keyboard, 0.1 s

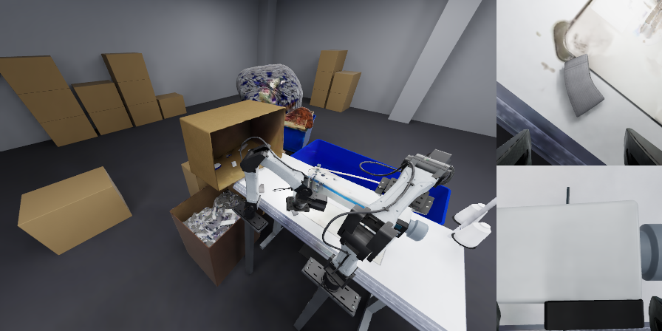R 555 479 426, 35 87 35, 71 0 -71, 98. L 250 707 580, 10 89 44, 99 -6 -11, 63. Camera 792, 0 60 80, 100 0 0

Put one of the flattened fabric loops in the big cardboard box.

L> x1
